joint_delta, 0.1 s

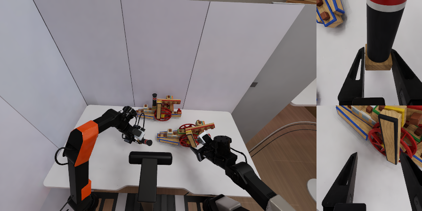R joints 21 62 -45 18 6 -13, 234 -221 183, 70 39 -59, 56 -82 11, 55. L joints -31 110 -94 54 -28 86, 282 75 117, -3 -54 -84, -87 43 -24, 31. Camera -100 -13 808, 70 -1 -72, 3 -100 4

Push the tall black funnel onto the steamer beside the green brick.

R597515536419468511501 L474509478510474460469
